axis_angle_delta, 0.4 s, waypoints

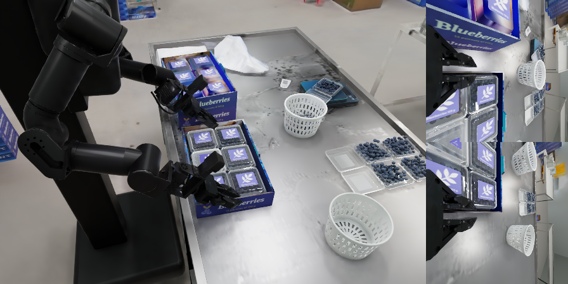R 326 -436 77, 76 -5 -65, -7 -100 0, 20. L 354 -39 76, 68 -4 -73, -6 -100 0, 21. Camera 108 -979 894, 18 70 -69, 97 -25 0

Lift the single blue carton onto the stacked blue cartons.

right position: 0.0 0.0 -0.1; rotation: 0.39 0.12 0.91 0.1; gripper: 1.7
left position: 0.1 0.2 0.0; rotation: 0.76 -0.63 -0.17 0.3; gripper: 1.7
